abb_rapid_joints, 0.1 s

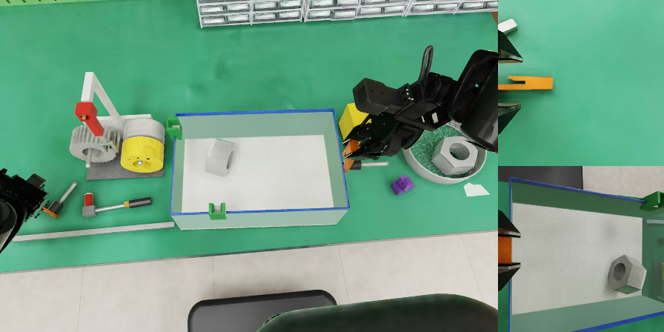R joints -81 -58 99 -100 -40 28 49, 471 -192 197, 3 48 -88, 100 -7 0, 26. L joints -50 66 -83 -78 135 -1 54, 477 546 68, 27 42 -86, 84 -54 0, 43. Camera 151 58 862, 41 -4 -91, -10 -99 0
T_ROB_R: MoveAbsJ [-81.0,-58.5,99.1,-100.2,-39.7,28.3,48.8], vmax, fine, tool0;
T_ROB_R: g_MoveTo 25.8;
T_ROB_L: MoveAbsJ [-49.6,65.8,-82.6,-77.8,134.6,-0.8,53.7], vmax, fine, tool0;
T_ROB_L: g_MoveTo 42.7;

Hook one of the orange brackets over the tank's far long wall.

T_ROB_R: MoveAbsJ [-82.8,-59.8,98.6,-101.6,-40.1,29.4,50.2], vmax, fine, tool0;
T_ROB_R: g_MoveTo 0.0;
T_ROB_L: g_MoveTo 43.6;
